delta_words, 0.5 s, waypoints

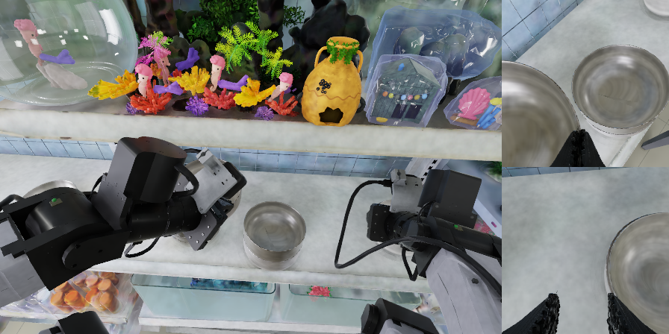R 282 443 321, 6 70 71, 99 4 -13, 34. L -36 363 282, 58 58 56, 60 15 -78, 4. Camera 555, 1 68 73, 100 -2 0

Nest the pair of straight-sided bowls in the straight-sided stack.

R right 25 up 7 away 3 tipaway 2 tipright 3 close 1 L right 0 tipaway 0 close 4
